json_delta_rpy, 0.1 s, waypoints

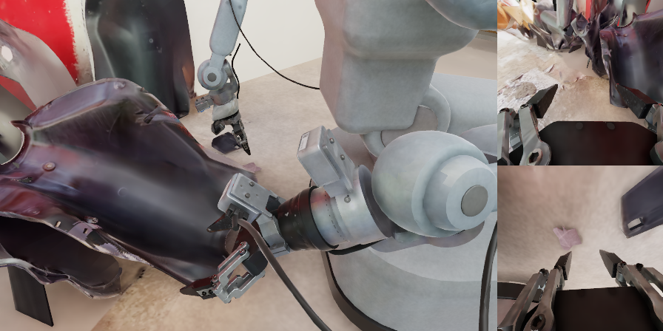R 210 -422 62, -36 -3 -93, 11 -99 -1, 55. L 304 331 376, 79 -22 -57, -26 -97 1, 101. Camera 246 652 750, -3 -82 -58, -100 4 0

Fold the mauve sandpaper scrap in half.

{"right": {"position": {"x": -9.9, "y": 13.6, "z": 0.0}, "rotation": {"roll": -0.9, "pitch": 4.9, "yaw": 8.1}, "grip": 0.62}}
